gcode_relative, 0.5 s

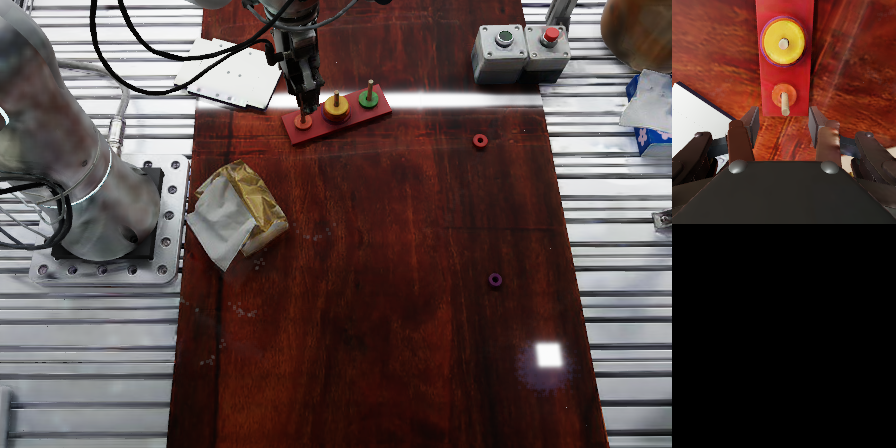R 301 172 88, 0 0 -100, 36 -93 0, 44. Camera 360 -353 847, -1 38 -93, 100 0 0

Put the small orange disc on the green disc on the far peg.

G91 G1 X0.2 Y-0.5 Z-21.6 A0.0 B0.0 C0.0 S44.6
